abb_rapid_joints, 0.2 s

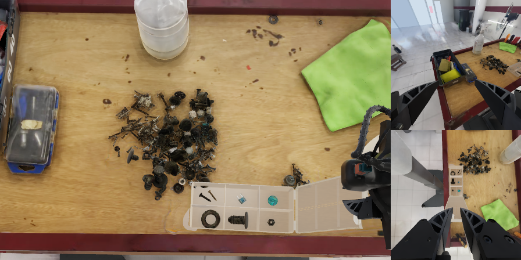R joints 88 -84 -108 -129 87 -18 51, 264 -235 239, 0 27 -96, 100 -3 -1, 17. L joints 130 -62 -167 -128 -15 49 -82, 259 414 233, 75 -30 -59, -39 -92 -2, 90. Camera 162 -24 918, 26 0 -96, 2 -100 0
T_ROB_R: MoveAbsJ [88.0,-84.3,-108.0,-129.0,87.3,-18.3,50.5], vmax, fine, tool0;
T_ROB_R: g_MoveTo 16.7;
T_ROB_L: MoveAbsJ [130.0,-62.4,-167.2,-128.5,-15.4,48.9,-82.5], vmax, fine, tool0;
T_ROB_L: g_MoveTo 89.8;

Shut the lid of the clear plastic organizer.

T_ROB_R: MoveAbsJ [88.4,-84.2,-108.3,-128.8,87.1,-18.4,50.8], vmax, fine, tool0;
